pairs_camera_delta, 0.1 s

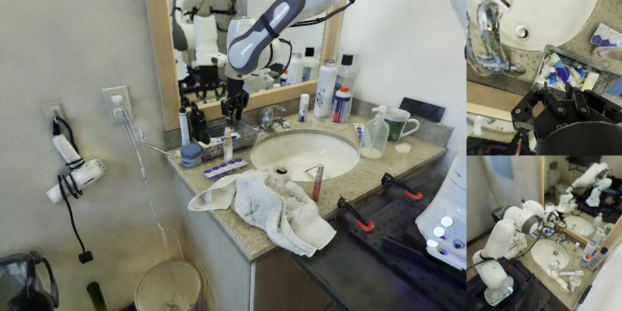R 3 -134 1025, -7 81 58, -62 42 -66, 49. Camera 503, -1 -86 -51

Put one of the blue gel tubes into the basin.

position x=-5 y=+1 z=+3 rotation rx=+0.7 ry=-1.0 rz=-0.3 grip=-1
